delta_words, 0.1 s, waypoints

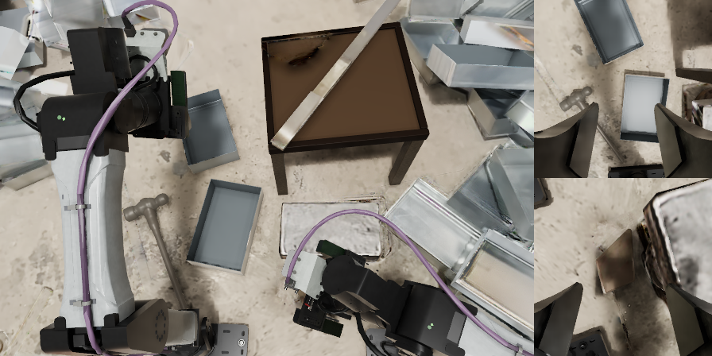R 29 737 107, -61 72 33, 36 -12 93, 87. L -221 547 360, 9 75 65, 99 0 -14, 58. Camera 884, -9 91 41, 100 10 0

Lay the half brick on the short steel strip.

R left 20 down 18 near 4 tipaway 3 ccw 3 tipleft 1 L right 0 tipaway 0 close 1
